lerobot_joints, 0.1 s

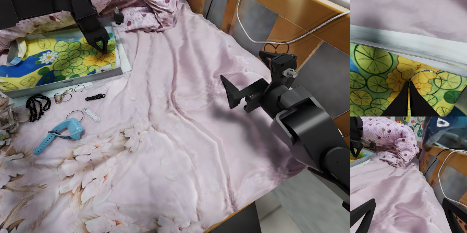R joints -6 39 36 -131 -9 -18 29, 492 -131 140, 91 42 -5, 41 -85 33, 99. L joints 85 -31 -110 45 84 -42 -62, 697 285 25, 3 -2 -100, -85 -53 -2, 2. Torso joints 220. Base. Camera 218 27 401, 48 0 -87, 0 -100 0
{"right_j1.pos": -6.2, "right_j2.pos": 38.9, "right_j3.pos": 35.6, "right_j4.pos": -130.9, "right_j5.pos": -9.2, "right_j6.pos": -17.7, "right_j7.pos": 29.4, "right_grip.pos": 99, "left_j1.pos": 85.3, "left_j2.pos": -30.8, "left_j3.pos": -109.7, "left_j4.pos": 45.0, "left_j5.pos": 84.2, "left_j6.pos": -41.7, "left_j7.pos": -62.0, "left_grip.pos": 2, "t1.pos": 220.0, "forward.pos": 0.0, "left.pos": 0.0, "turn_left.pos": 0.0}

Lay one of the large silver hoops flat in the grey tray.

{"right_j1.pos": -6.2, "right_j2.pos": 38.9, "right_j3.pos": 35.6, "right_j4.pos": -130.9, "right_j5.pos": -9.2, "right_j6.pos": -17.7, "right_j7.pos": 29.4, "right_grip.pos": 99, "left_j1.pos": 85.0, "left_j2.pos": -30.7, "left_j3.pos": -109.9, "left_j4.pos": 45.0, "left_j5.pos": 84.2, "left_j6.pos": -41.7, "left_j7.pos": -62.0, "left_grip.pos": 0, "t1.pos": 220.0, "forward.pos": 0.0, "left.pos": 0.0, "turn_left.pos": 0.0}
